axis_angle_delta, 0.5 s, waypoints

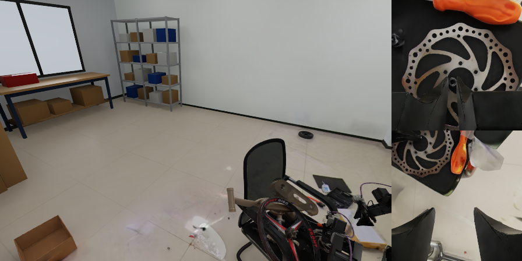R 225 -358 155, 54 46 -71, 64 -77 -1, 50. L 283 -199 29, 50 -58 -64, -76 -65 -1, 10. Camera -65 853 1127, 81 -40 -43, -44 -90 0

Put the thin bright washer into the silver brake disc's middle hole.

right position: 0.0 0.0 0.0; gripper: 5.1
left position: -0.1 -0.1 0.0; rotation: -0.47 0.43 -0.77 1.0; gripper: 0.0
